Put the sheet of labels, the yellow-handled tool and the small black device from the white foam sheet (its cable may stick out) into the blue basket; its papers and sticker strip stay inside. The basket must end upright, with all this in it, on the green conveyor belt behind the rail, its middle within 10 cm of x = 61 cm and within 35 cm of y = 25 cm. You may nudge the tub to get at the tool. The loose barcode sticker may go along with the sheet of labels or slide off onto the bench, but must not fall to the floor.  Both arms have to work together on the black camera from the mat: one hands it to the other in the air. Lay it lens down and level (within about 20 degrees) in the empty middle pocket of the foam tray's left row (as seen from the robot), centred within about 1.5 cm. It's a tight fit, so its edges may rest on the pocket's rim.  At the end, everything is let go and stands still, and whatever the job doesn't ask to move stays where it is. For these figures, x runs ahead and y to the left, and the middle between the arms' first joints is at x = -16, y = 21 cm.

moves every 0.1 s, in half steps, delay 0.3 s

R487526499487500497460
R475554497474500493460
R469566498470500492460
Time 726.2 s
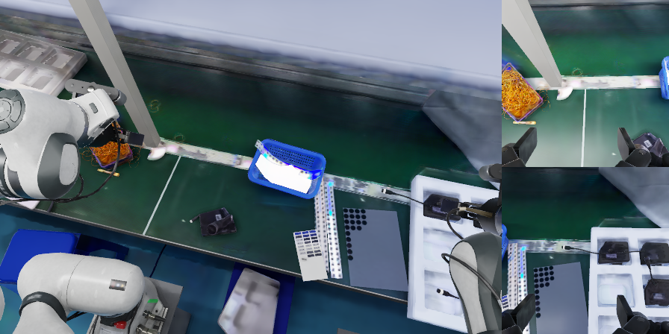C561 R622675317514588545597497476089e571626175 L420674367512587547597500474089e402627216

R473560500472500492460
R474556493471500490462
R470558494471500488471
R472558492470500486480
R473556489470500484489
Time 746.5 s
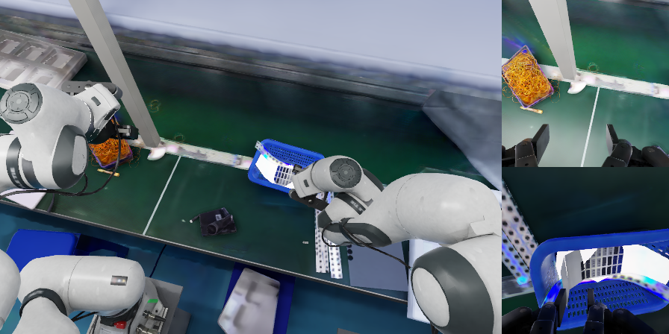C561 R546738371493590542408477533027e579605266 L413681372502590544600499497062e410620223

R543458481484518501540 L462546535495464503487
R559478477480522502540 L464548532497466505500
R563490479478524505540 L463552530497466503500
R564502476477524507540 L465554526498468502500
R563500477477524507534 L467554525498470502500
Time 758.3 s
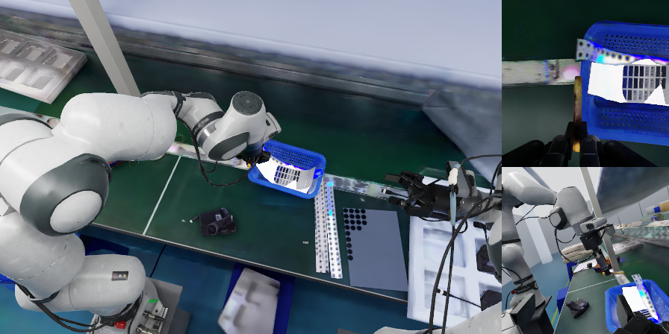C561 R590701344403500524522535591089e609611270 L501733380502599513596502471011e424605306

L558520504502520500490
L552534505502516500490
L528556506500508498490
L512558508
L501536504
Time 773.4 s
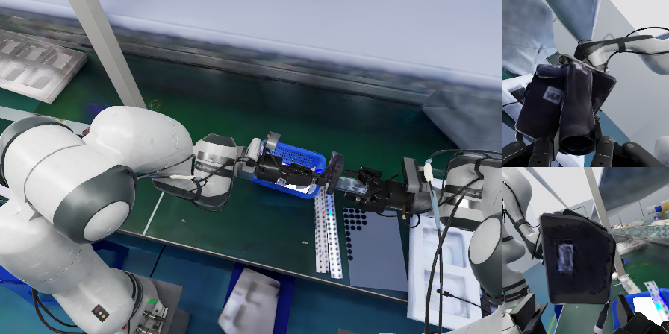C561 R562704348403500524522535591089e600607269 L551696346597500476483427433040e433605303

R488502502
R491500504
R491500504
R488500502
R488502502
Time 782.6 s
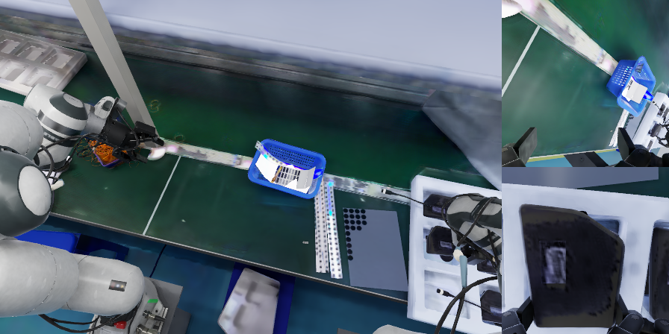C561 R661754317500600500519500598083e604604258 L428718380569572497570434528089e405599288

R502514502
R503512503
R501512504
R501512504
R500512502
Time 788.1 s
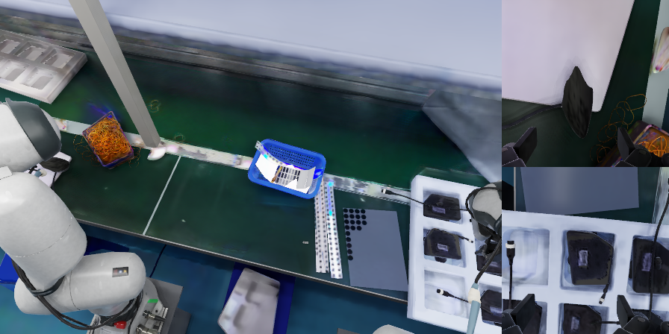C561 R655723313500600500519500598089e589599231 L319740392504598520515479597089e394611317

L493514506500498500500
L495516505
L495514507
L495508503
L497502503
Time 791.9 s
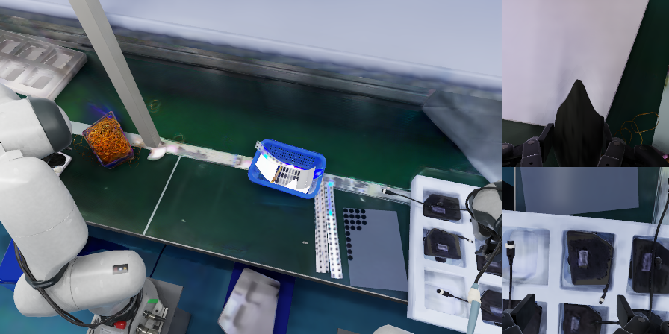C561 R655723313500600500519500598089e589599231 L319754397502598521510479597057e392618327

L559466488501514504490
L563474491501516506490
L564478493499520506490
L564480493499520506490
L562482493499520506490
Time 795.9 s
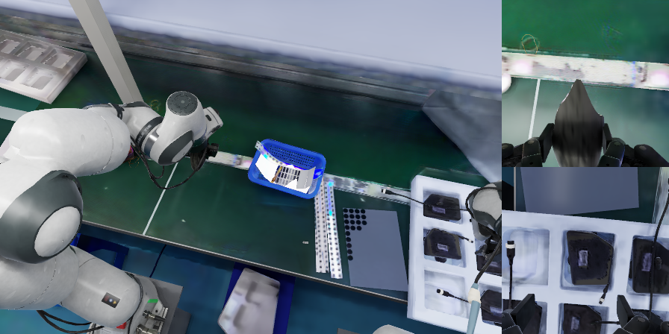C561 R655723313500600500519500598089e589599231 L458734388495598520598508483057e417600291

L565502498499522506490
L565502498497522507490
L566502500497522507490
L566500500500522508490
L566500500500522508490
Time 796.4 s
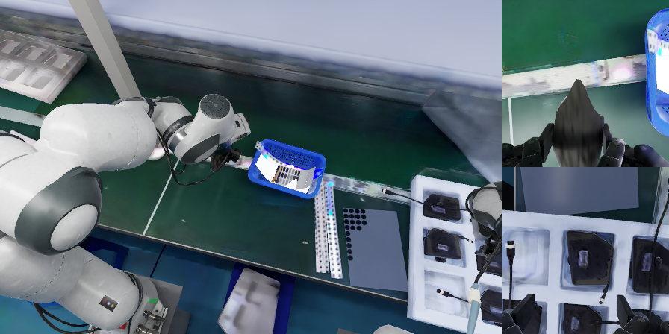C561 R655723313500600500519500598089e589599231 L476735387495598520592513462057e423602297

L565500498499522506490
L566500500497522507490
L564498501497522507490
L567498500497522507490
L567498500499522506490
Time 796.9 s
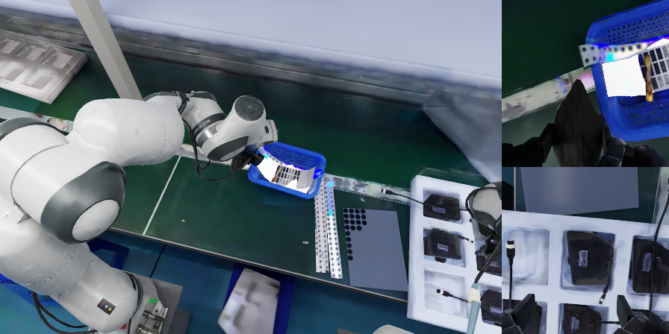C561 R655723313500600500519500598089e589599231 L494735386493598520580517443057e430605302

L565498498499522506490
L566496500499522506490
L566496500497522507490
L567498500497522507490
L566498500497522507490
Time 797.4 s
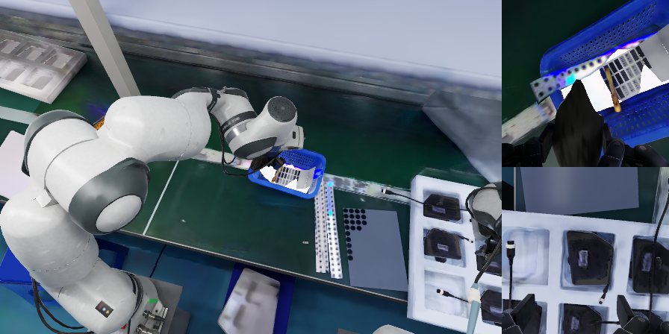C561 R655723313500600500519500598089e589599231 L512735385492598520565520427057e438609308

L537496502501512504490
L531500502501510504490
L533502501499514504490
L543506499499512504490
L525502503501506504490
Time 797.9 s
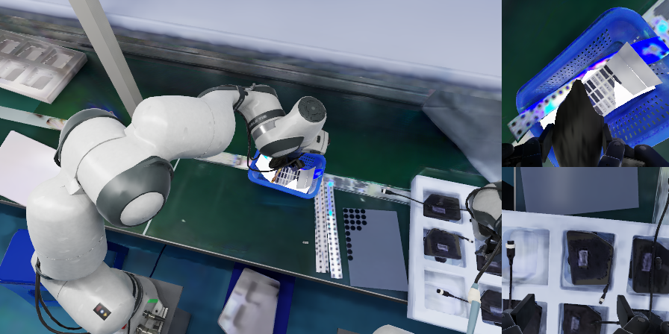C561 R655723313500600500519500598089e589599231 L527735385491598520551522417057e445615313

L509508502500504502490
L504514501
L506520501
L507516503500502500490
L505510503
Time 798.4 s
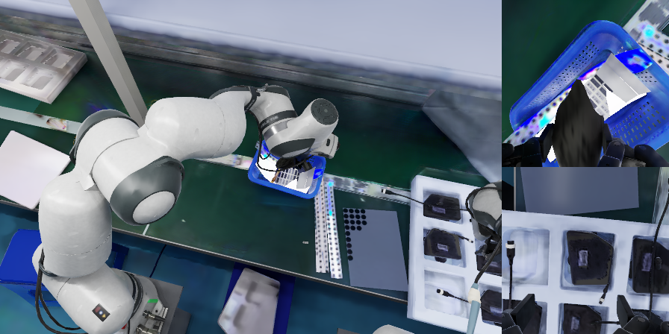C561 R655723313500600500519500598089e589599231 L533737384490598520544522413057e449618315

L505508503502502502490
L505512503
L505510503
L503504503
L501498504
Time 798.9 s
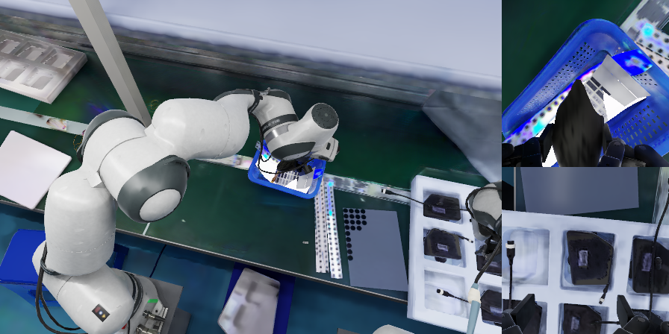C561 R655723313500600500519500598089e589599231 L535741384490598520542522412057e451620316

hold
hold
hold
hold
hold
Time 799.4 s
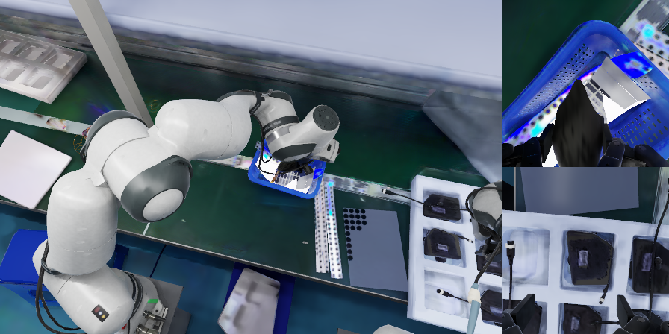C561 R655723313500600500519500598089e589599231 L535742384490597520542522412057e451621317

L500506502
L500512502
L500514502
L502514502
L502514502
L502514502
L502516502
L503514503
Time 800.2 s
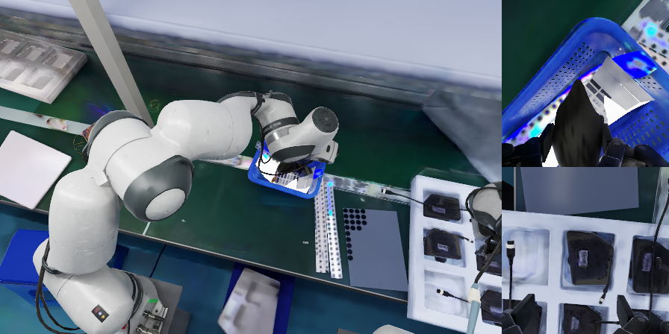C561 R655723313500600500519500598089e589599231 L535744385490597520542523412057e452621317

L502514502
L502514502
L502514502
L502514502
L502514502
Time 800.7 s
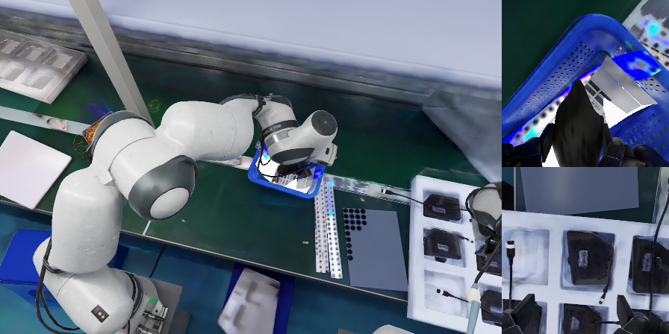C561 R655723313500600500519500598089e589599231 L535747385490597520542523412057e453623318

L502514502
L502514502
L502514502
L502514502
L502514502
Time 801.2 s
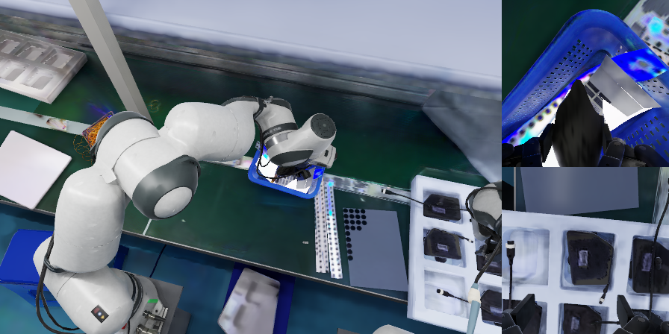C561 R655723313500600500519500598089e589599231 L535751385490597520542523412057e454624319

L502514502
L502516502
L502514502
L502514502
L502514502
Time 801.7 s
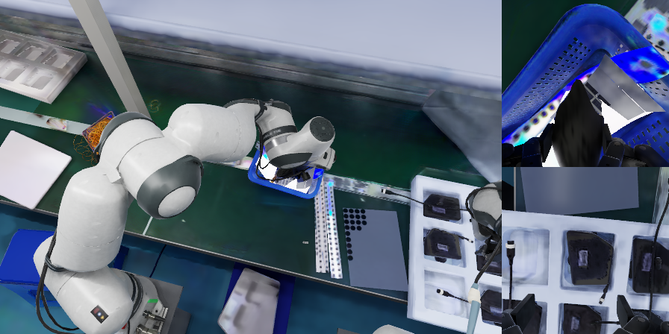C561 R655723313500600500519500598089e589599231 L535754385490597520542523412057e455626320

L502514502
L504514501
L502514502
L502512502
L502514500
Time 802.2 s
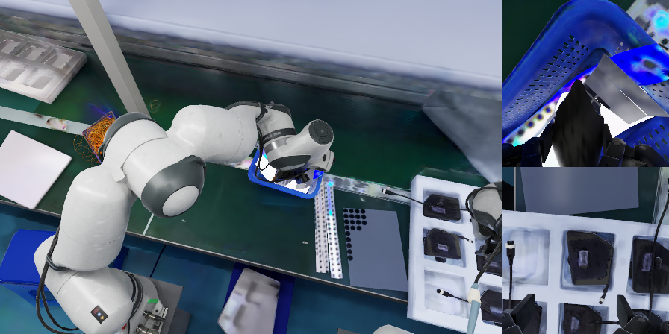C561 R655723313500600500519500598089e589599231 L535757385490597520542523412057e456627321

L502512502
L502514502
L502514502
L502514500
L502514500
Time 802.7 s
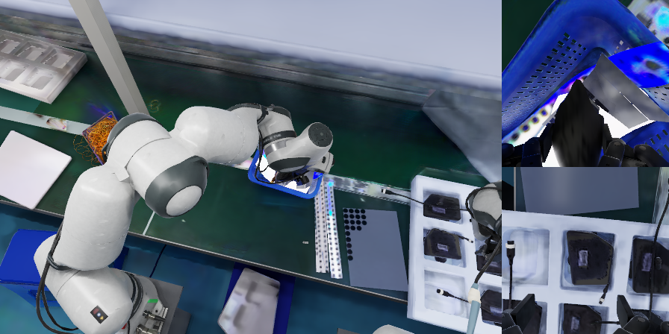C561 R655723313500600500519500598089e589599231 L535760385490597520542523412057e457629321

L502514502
L502514502
L502510502500502498516
L500500500500500500516
L500500500500500500516
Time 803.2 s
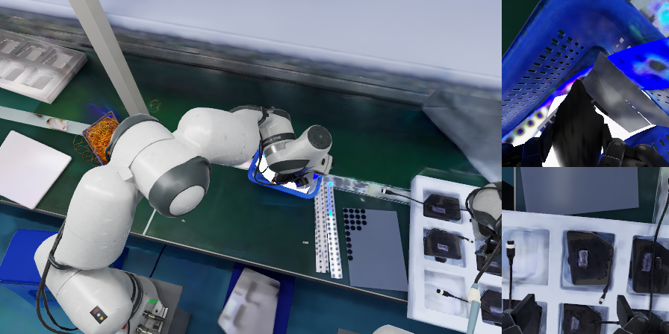C561 R655723313500600500519500598089e589599231 L535763385490597520542523412057e458630322

L500500500500500500510
hold
hold
hold
L500500498
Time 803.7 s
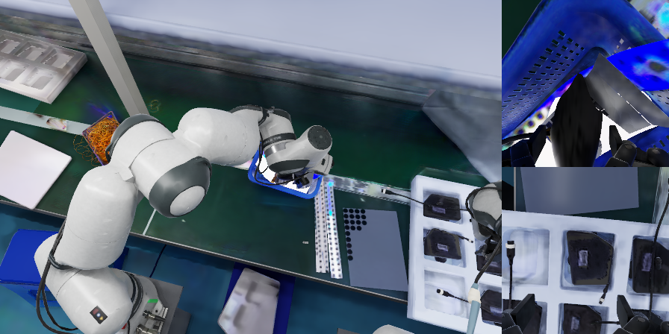C561 R655723313500600500519500598089e589599231 L535763385490597521542523412073e458629322

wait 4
L501476496
L504454491
L504436489
L502438489
L498442492
L498440492498502500500
L492452483496516501463
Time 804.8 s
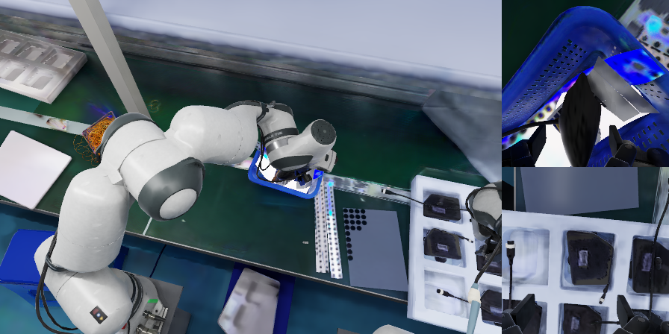C561 R655723313500600500519500598089e589599231 L536752384490597521542523412073e455625319

L486468474496528501463
L481490467496532499466
L483494469498534498476
L483496469498534498486
L485496468498534498495
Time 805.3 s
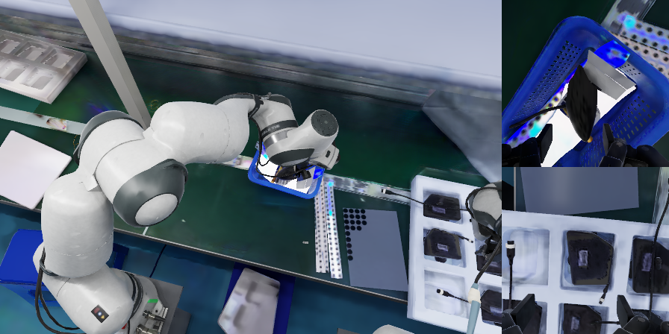C561 R655723313500600500519500598089e589599231 L534740380492598521528522407055e449618314

L483498469498534498500
L483502469498534498500
L490502482498518498500
L493502485500516498500
L495500485500522500500
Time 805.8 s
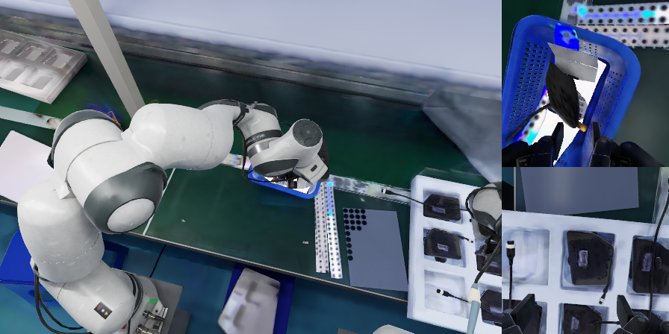C561 R655723313500600500519500598089e589599231 L530739372500598520496520402036e443612309

L490502480500520500500
L492498490500512500500
L496502493500510498500
L496504489500512498500
L493506487500514500500
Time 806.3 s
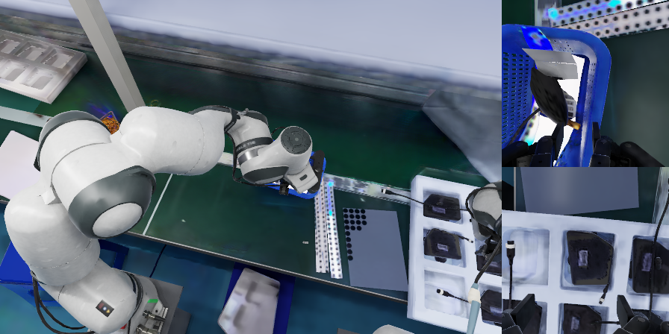C561 R655723313500600500519500598089e589599231 L528740367504598520479520404036e440609307

L493504487500514500500
L498502492500510500500
hold
hold
hold
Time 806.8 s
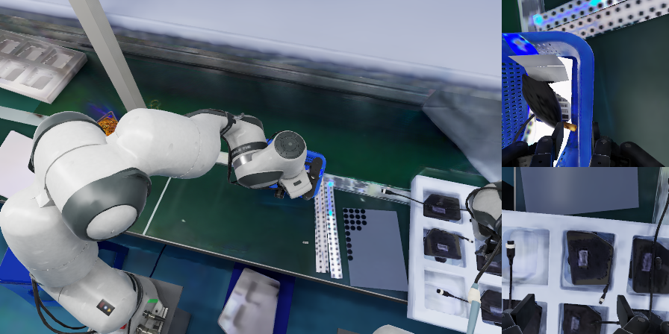C561 R655723313500600500519500598089e589599231 L527741365506598519468520408036e438608306

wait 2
L499522496
L498540492
L501542494
L504530501
L504520507
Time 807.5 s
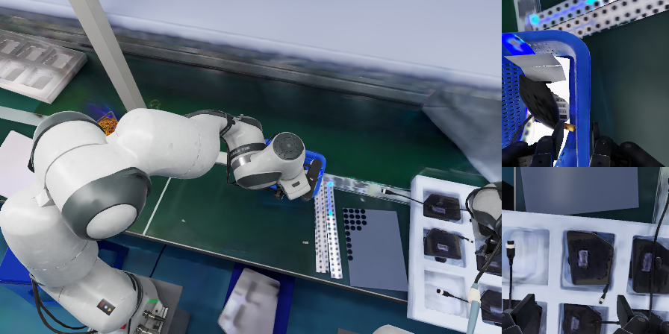C561 R655723313500600500519500598089e589599231 L526743364506598519467520408036e439609307

L503524505
L503522505
L503516505
L502520502
L503524503
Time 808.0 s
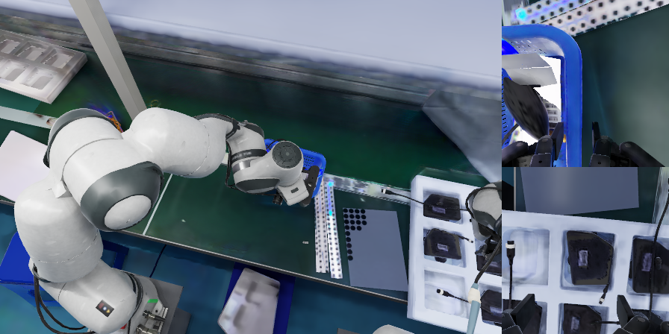C561 R655723313500600500519500598089e589599231 L526750364507598519467520408036e442612310

L503530503
L503528503
L503528503
L502512502500500498464
L500496500500500500464
